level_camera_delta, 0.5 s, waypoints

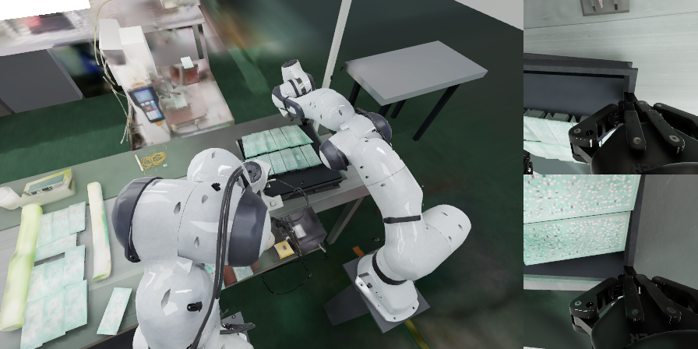R 224 867 968, 31 95 -1, -30 11 95, 3. L -24 867 537, 3 93 37, -94 15 -30, 3. Camera 956, 0 81 59, 100 0 0

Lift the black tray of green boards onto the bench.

R499483499500500501497 L501484499500500500497
